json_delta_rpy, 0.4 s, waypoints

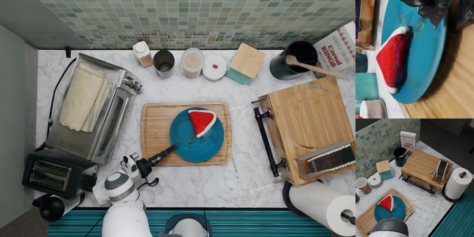R 404 67 40, 46 -74 -50, -27 42 -87, 17. Camera 496 34 1071, 4 1 -100, 0 -100 -1

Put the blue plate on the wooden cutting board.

{"arm": {"position": {"x": -15.7, "y": 25.5, "z": 32.3}, "rotation": {"roll": 0.5, "pitch": 0.0, "yaw": 0.0}, "grip": 0.31}}
